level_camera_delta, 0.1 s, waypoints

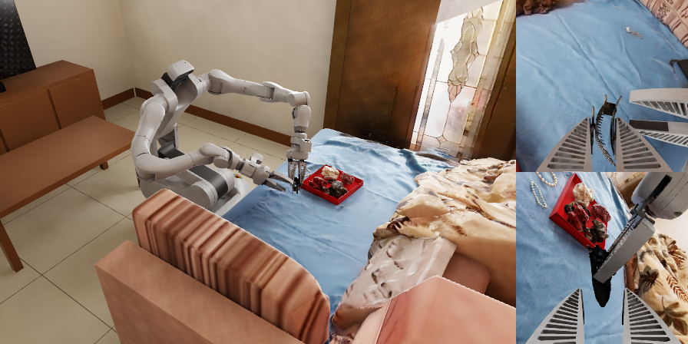R 134 1084 1473, 87 49 2, 47 -83 -31, 61. L 182 1094 1507, -8 83 -55, -93 -26 -27, 36. Camera 1257, 0 56 83, 100 0 0

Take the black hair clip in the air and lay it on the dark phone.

R499501497500501500501 L501501501500500500495
